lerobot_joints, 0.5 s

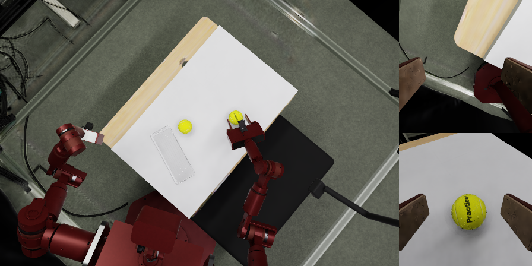R joints 156 -95 -85 -74 22 70 -37, 590 -159 109, 64 43 -64, 56 -83 0, 74. L joints 21 76 -68 -111 -38 139 -42, 336 422 135, 1 0 -100, 4 -100 0, 74. Camera 334 -60 1535, 11 3 -99, 29 -96 0
{"right_j1.pos": 156.2, "right_j2.pos": -95.5, "right_j3.pos": -84.9, "right_j4.pos": -73.6, "right_j5.pos": 21.7, "right_j6.pos": 69.9, "right_j7.pos": -36.9, "right_grip.pos": 100, "left_j1.pos": 21.1, "left_j2.pos": 76.4, "left_j3.pos": -68.0, "left_j4.pos": -110.6, "left_j5.pos": -38.1, "left_j6.pos": 138.9, "left_j7.pos": -42.0, "left_grip.pos": 100}

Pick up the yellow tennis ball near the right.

{"right_j1.pos": 155.9, "right_j2.pos": -95.1, "right_j3.pos": -84.8, "right_j4.pos": -70.3, "right_j5.pos": 22.5, "right_j6.pos": 67.0, "right_j7.pos": -38.8, "right_grip.pos": 100, "left_j1.pos": 21.5, "left_j2.pos": 76.3, "left_j3.pos": -68.0, "left_j4.pos": -111.0, "left_j5.pos": -38.1, "left_j6.pos": 139.0, "left_j7.pos": -42.1, "left_grip.pos": 100}
